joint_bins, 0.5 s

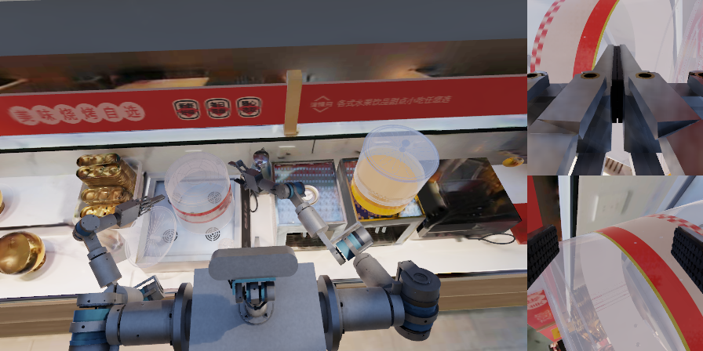R joints 147 -99 -123 -34 49 32 67, 716 86 381, 66 57 -50, -46 -23 -86, 83. L joints -103 -88 62 -99 -50 84 -28, 587 401 389, 66 -56 -50, 38 -33 86, 0. Camera -159 -5 1613, 56 -3 -82, -6 -100 0

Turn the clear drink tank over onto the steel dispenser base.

109 133 136 107 121 130 149 255 116 137 131 157 125 119 140 0
